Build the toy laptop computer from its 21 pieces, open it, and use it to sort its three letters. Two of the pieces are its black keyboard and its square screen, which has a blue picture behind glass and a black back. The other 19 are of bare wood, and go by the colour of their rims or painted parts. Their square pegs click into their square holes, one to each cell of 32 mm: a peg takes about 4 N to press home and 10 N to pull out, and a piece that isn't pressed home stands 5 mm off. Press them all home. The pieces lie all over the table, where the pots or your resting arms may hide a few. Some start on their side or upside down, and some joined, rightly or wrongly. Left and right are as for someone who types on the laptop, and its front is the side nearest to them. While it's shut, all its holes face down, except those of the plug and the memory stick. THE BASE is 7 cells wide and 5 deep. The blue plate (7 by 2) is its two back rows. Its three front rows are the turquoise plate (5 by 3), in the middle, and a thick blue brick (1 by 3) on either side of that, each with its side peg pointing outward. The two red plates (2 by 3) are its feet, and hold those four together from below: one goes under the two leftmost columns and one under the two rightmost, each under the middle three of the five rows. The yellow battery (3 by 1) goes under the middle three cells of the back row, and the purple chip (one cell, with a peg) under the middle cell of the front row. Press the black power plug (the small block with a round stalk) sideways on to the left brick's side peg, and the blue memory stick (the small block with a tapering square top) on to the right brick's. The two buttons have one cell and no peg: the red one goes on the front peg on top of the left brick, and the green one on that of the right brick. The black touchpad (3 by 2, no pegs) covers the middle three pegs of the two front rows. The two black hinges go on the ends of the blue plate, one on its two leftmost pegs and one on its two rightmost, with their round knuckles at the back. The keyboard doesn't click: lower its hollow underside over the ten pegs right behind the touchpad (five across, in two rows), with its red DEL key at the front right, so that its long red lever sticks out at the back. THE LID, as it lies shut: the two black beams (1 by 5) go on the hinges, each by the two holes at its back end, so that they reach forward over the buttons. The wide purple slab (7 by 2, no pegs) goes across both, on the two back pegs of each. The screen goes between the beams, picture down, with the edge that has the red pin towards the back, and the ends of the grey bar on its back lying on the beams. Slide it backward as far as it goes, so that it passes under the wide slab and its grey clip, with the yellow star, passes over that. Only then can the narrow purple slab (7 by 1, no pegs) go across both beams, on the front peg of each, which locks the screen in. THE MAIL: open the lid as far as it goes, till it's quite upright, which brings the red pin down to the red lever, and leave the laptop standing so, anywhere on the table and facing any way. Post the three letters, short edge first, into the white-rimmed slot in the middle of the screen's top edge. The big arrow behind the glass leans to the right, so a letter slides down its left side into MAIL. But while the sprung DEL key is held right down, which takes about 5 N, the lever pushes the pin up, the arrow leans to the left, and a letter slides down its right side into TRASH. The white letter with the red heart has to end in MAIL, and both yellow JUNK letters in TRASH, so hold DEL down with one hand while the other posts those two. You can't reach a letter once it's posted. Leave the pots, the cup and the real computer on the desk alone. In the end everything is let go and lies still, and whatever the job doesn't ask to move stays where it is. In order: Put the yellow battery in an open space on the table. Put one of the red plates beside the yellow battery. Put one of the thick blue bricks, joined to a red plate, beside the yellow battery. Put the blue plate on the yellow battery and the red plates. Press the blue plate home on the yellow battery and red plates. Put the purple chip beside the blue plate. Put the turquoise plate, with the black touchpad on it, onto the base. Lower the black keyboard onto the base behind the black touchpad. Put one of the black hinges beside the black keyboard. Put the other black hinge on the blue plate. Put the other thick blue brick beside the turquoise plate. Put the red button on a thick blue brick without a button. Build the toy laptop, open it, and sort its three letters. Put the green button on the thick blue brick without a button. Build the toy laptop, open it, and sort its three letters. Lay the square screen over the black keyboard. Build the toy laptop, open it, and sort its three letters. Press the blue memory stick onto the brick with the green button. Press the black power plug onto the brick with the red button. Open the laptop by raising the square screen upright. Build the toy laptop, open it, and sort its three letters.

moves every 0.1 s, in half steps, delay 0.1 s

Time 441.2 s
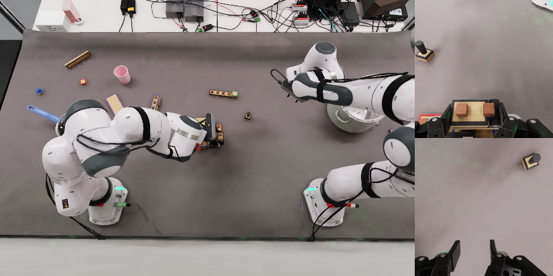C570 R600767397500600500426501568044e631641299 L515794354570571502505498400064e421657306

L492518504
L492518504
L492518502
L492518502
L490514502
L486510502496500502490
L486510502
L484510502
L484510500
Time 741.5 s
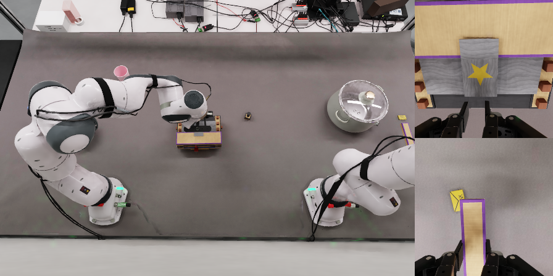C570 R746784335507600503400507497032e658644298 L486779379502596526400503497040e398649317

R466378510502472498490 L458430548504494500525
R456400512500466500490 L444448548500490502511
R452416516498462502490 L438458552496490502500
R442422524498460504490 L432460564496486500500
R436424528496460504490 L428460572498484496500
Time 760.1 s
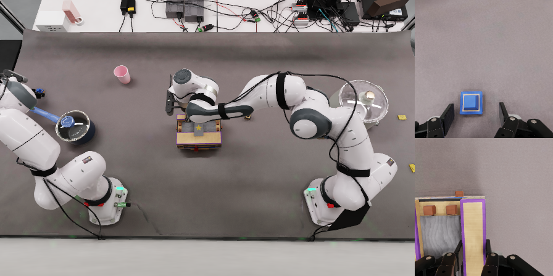C570 R473785379501600499500501600032e582689339 L255805430521588543591499458065e324684342

R498508500 L492508516
R498506500 L494504508
L496500502
L496496500
L496494498
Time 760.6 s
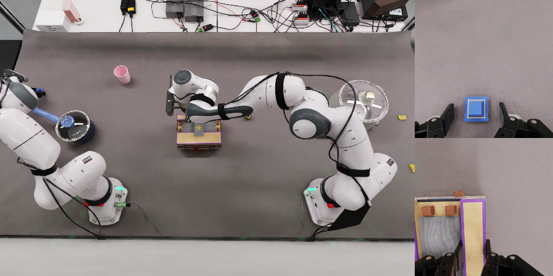C570 R473786379501600499500501600032e582689339 L255807432520587544591500459065e323686343

L498496498
L498496498
hold
hold
hold
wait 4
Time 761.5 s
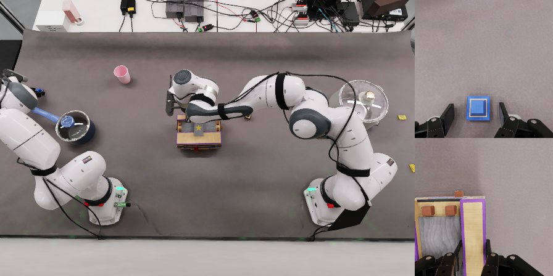C570 R473786379501600499500501600032e582689339 L254806432520587545591500459065e323686342

hold
L504498500
L504498500
hold
hold
hold
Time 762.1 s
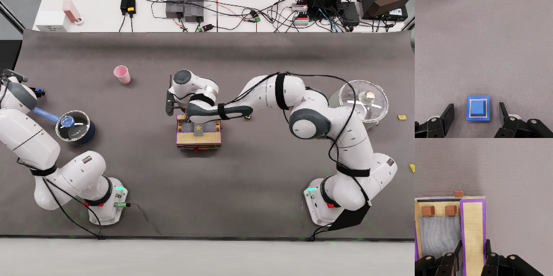C570 R472786379501600499500501600032e582689339 L254806432520587545591500458065e322686342

hold
hold
L502498498500500498460
L502498498500500498460
L502498498500500498460
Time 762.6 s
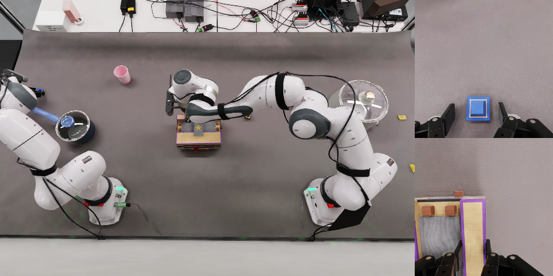C570 R472786379501600499500501600032e582689339 L254806432520587545591500459045e322686342

L502498498500500498460
L502498498500500498470
L502498498500500498470
L502498498500500500470
hold
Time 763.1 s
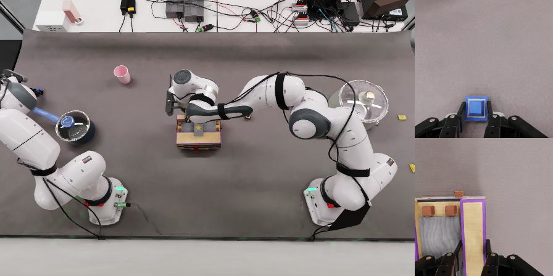C570 R472786379501600499500501600032e581689339 L254806432521587545591500459031e322685342

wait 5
R506530494500500498490 L500484500
R510558490498500496490 L498470502
R512580486 L498460504502500502490
R508578492 L498452502
R500500500500500500490 L500500500
L500500500500500500490
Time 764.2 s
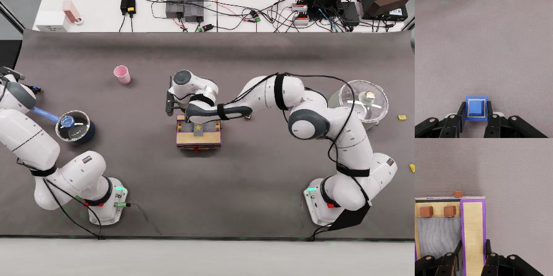C570 R472787379501600499500501600032e581690339 L253801434519586547591502459031e323683341

L502510496
L500510498
L500510498
L500460500502500502490
L498410500504498504490
L512364494504496502490
L530336482500494498490
L562336460492490488490
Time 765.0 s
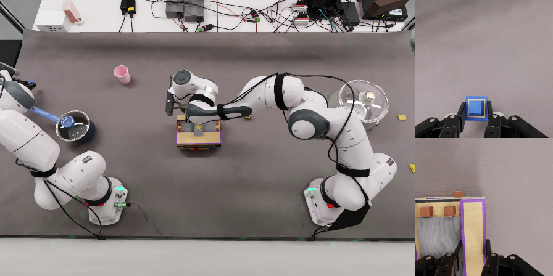C570 R472787379501600499500501600032e581690339 L252786436518584551591506459031e326677338

L586350444486486482490
L610382432480482476490
L622408426476478474490
L620442428474478474490
L614462432474476474490
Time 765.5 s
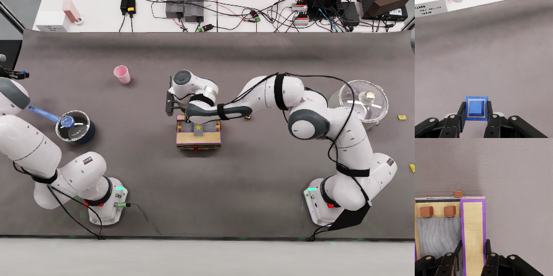C570 R472787379501600499500501600032e581690339 L268761430525584548594490468031e337660329

L602476436476478476490
L598484438474478478490
L594488440474476478490
L594486444474476480490
L594488444474476480490
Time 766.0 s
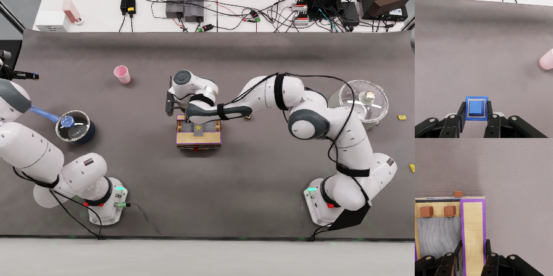C570 R472787379501600499500501600032e581690339 L286757423534584542594471483031e346651322

L596490444474476480490
L592492444474476480490
L592496442474476480490
L592498442474476480490
L588500444474478482490
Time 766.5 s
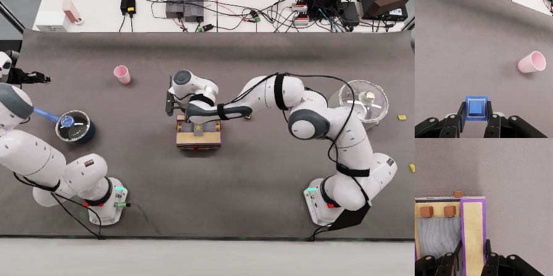C570 R472787379501600499500501600032e581690339 L304756416541583537590456500031e353647315

L590502446474478482490
L592502448472476484490
L588504450472478484490
L590504450472478484490
L590506448472478484490
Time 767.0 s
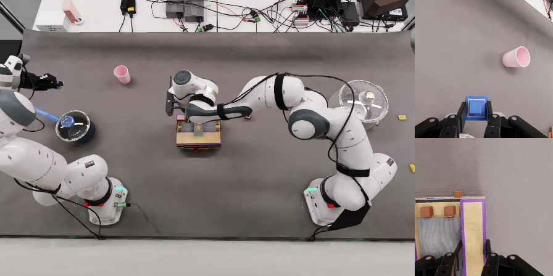C570 R472787379501600499500501600032e581690339 L321757409548582531582445517031e358644309

L586508450472478486490
L588510450472478486490
L590510450472476486490
L588510452472476486490
L588510454472476486490
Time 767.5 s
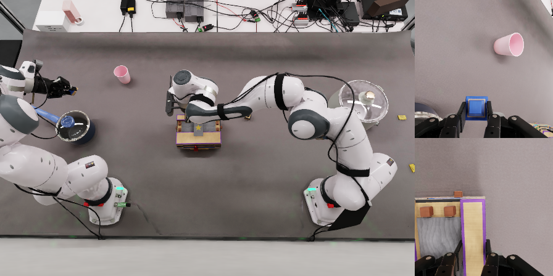C570 R472787379501600499500501600032e581690339 L337760402554580525572441536031e362642304

L588510456472476484490
L586510460474476484490
L588510462474476484490
L590512462474476484490
L588512462472476486490
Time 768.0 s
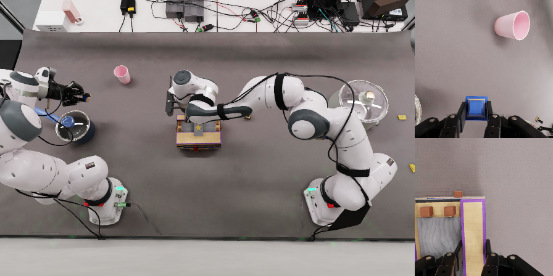C570 R472787379501600499500501600032e581690339 L354764395560578519560441554031e365641301

L590512462472476486490
L590514462472476486490
L586514464472478486490
L586516464472478488490
L584518466472478488490
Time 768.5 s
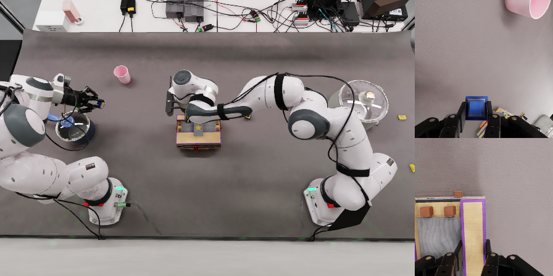C570 R472787379501600499500501600032e581690339 L371769389567573513546446570031e368640300

L582518468472478488490
L584520468470478490490
L584522468470478490490
L580524470470478490490
L580528470470480492490
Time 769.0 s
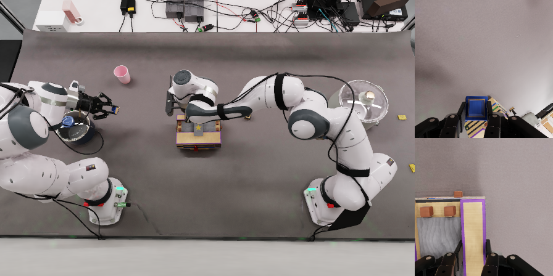C570 R472787379501600499500501600032e581690339 L388773383573568508533455583031e370640300

L578534472470480492490
L576536476470480494490
L576542476468482494490
L578548478466482494490
L576550480466484492490
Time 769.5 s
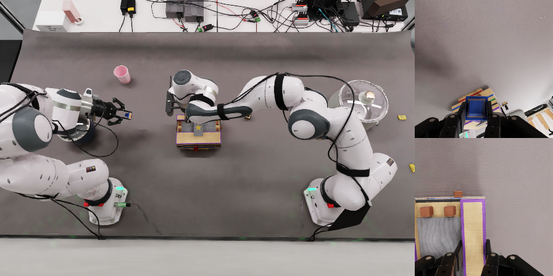C570 R472787379501600499500501600032e581690339 L404776377578562505521467592031e371641303

L576554482466484492490
L578558482466486492490
L578558482466486494490
L580560484466486494490
L580560486468486494490
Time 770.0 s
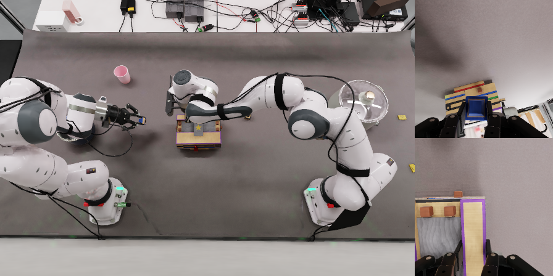C570 R472787379501600499500501600032e581690339 L419783372583556501511483598031e372643311

L580560488468488494490
L582560494470488494490
L584562500472488494490
L580560504474490496490
L556548506480494498490
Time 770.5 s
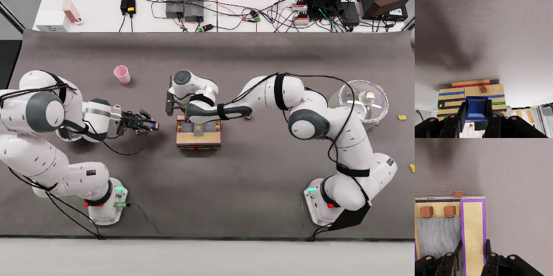C570 R472787379501600499500501600032e581690339 L435791369586550499503496600031e373647322

L546544510484494500490
L540540512486494502490
L538538512488494502490e520526546
L538536508490496502490
L528534506492498502490
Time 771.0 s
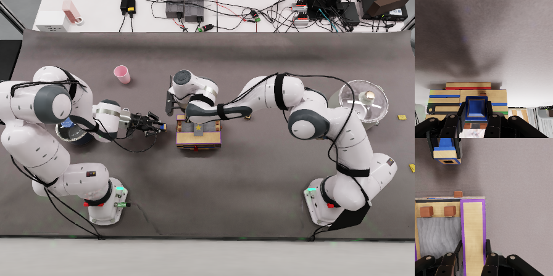C570 R472787379501600499500501600032e581690339 L443795369588548499500502600031e375651330

L522532508494498504490
L514532510496498504490
L512532510498498504490
L514532508
L514532508
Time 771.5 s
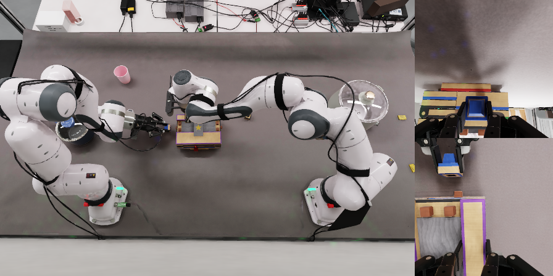C570 R472787379501600499500501600032e581690339 L446797370588547500499503600031e377652333

L512530506498498506490
L512528508500498506490
L510524506500500506490
L508522504
L504520504
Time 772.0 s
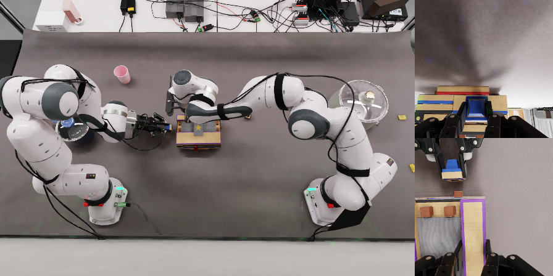C570 R472787379501600499500501600032e581690339 L448798370588547501498502600031e378654335

L504520504
L504520502
L504520502
L504520502
L504520502
L504520502
L504518502
L504514502
L502508502
